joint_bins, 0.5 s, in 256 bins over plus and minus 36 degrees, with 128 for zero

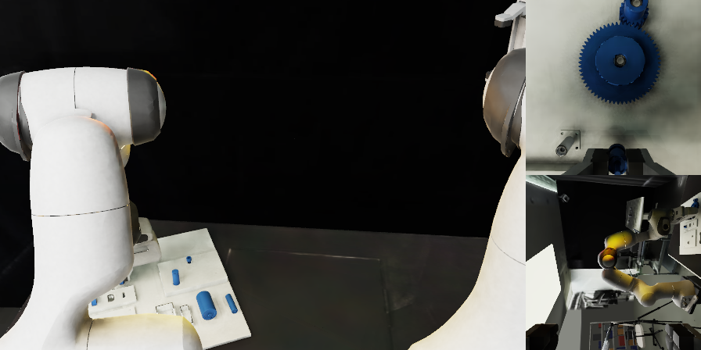R joints 7 6 -44 -95 67 32 17, 401 -310 615, -40 91 -10, 4 -10 -99, 78. L joints 10 28 6 -136 -10 163 48, 468 397 34, -1 -1 -100, 38 -93 0, 12. Camera -387 31 880, 84 3 -54, 4 -100 0

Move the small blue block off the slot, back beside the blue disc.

128 128 128 128 128 128 128 255 130 128 127 128 131 128 126 11
